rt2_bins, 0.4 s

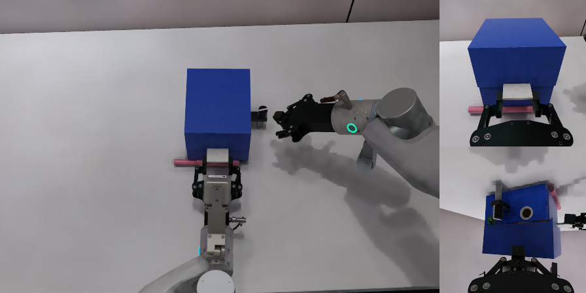R 619 -177 125, 41 65 -64, -84 54 0, 0. L 561 -59 69, 98 -9 -16, -10 -100 0, 40. Camera 114 -25 1039, 45 -4 -89, -9 -100 0

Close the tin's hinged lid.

0 128 128 128 128 128 128 255 128 128 125 128 128 128 148
